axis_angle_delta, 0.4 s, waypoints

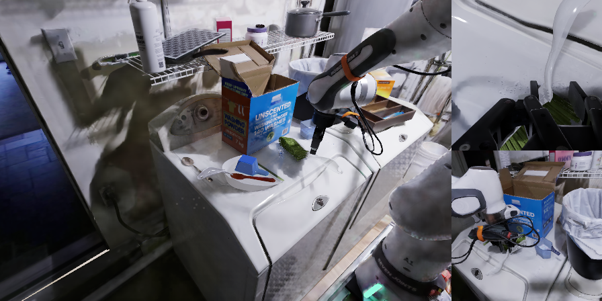R 399 -183 54, 1 0 -100, -45 90 0, 40. Camera 17 517 567, 65 -48 -59, -58 -81 1

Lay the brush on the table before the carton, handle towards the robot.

position: -0.4 4.1 8.6; rotation: -0.01 0.12 -0.99 7.1; gripper: 6.1
